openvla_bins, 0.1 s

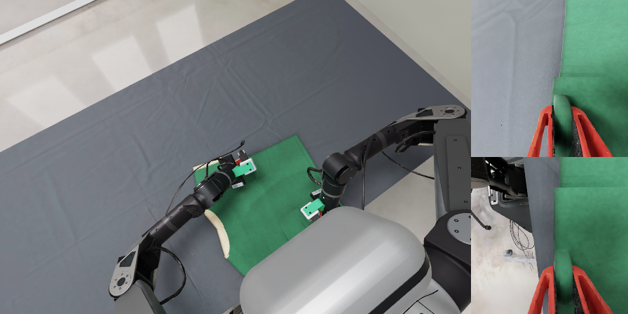R 287 193 862, 4 71 70, -43 -62 66, 11. L 16 21 930, 41 -34 85, 44 89 15, 12. Camera 926, 0 -33 -94

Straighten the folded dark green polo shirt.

129 131 127 128 130 133 0 132 126 129 131 130 133 0
